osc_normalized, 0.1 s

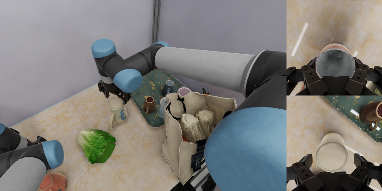R 559 -142 161, 0 0 -100, -86 -51 0, 85. L 548 251 70, 0 0 -100, 51 -86 0, 66. Camera 150 1 757, 48 -35 -81, -60 -80 0

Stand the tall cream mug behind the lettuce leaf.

[-0.002, 0.016, -0.025, 0.000, 0.000, 0.000, -0.99, 0.000, 0.000, 0.000, 0.000, 0.000, 0.000, 0.38]
